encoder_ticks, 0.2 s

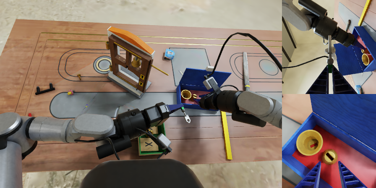R joints 50 -128 -27 -102 34 -19 46, 441 -369 47, 51 29 -81, 49 -87 0, 36. L joints -68 41 -68 -124 -4 27 109, 330 -205 218, 29 -95 -10, -2 9 -100, 8. Camera 141 -7 723, 43 -10 -90, -5 -99 9
2618,597,1744,887,2433,1836,2574,36,1273,2512,1279,632,2004,2360,3285,8

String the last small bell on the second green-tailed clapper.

2653,583,1719,897,2417,1847,2562,37,1273,2512,1279,632,2004,2360,3285,0
